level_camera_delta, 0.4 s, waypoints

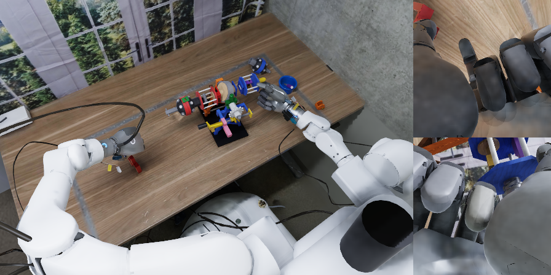R 185 899 740, -93 -37 -1, 26 -64 -72, 67, tips -67 -116 238, -68 -200 238, -24 -130 145, -1 -129 144, 15 -131 138. L -274 961 488, -37 86 34, 70 2 71, 31, tips -56 148 222, -56 188 221, -26 152 124, -7 162 127, 13 158 114. Camera 1093, 0 87 50, 100 0 0

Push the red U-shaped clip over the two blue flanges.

R500500500500500500458t500500500i500500500r500500500l500500500 L505516487500505499503t500501500i500500500
